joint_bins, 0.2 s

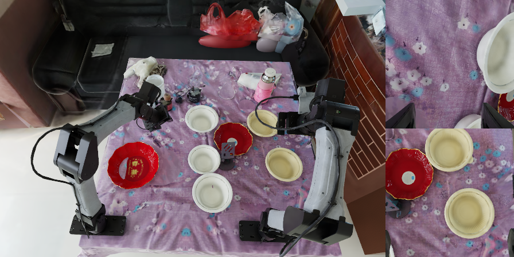R joints -13 76 98 -84 -7 -12, 270 -354 318, 48 1 -88, 0 -100 -1, 98. L joints -24 108 84 -41 13 -51, 397 94 125, 29 -38 -88, 33 -82 46, 57. Camera -155 -43 948, 54 2 -84, 4 -100 0

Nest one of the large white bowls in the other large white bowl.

128 128 128 128 128 128 255 124 140 134 139 132 117 146
